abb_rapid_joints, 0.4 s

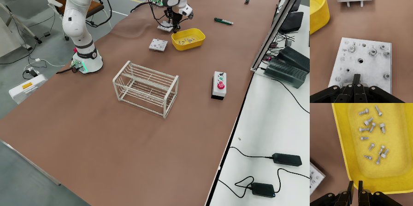R joints 40 31 13 -105 3 136 7, 370 6 95, -11 11 -99, 66 -74 -16, 13. L joints -51 6 -8 -153 -122 165 144, 241 174 50, 7 -53 -85, -99 -14 0, 0. Camera 861 -1133 869, -30 51 -81, 87 50 -1
T_ROB_R: MoveAbsJ [39.6,31.0,12.9,-104.7,3.4,135.6,7.1], vmax, fine, tool0;
T_ROB_R: g_MoveTo 13.3;
T_ROB_L: MoveAbsJ [-51.1,6.2,-7.7,-152.6,-122.0,164.9,144.5], vmax, fine, tool0;
T_ROB_L: g_MoveTo 0.0;

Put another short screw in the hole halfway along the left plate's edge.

T_ROB_R: MoveAbsJ [47.7,36.0,3.4,-100.5,-2.9,136.0,30.6], vmax, fine, tool0;
T_ROB_R: g_MoveTo 14.2;
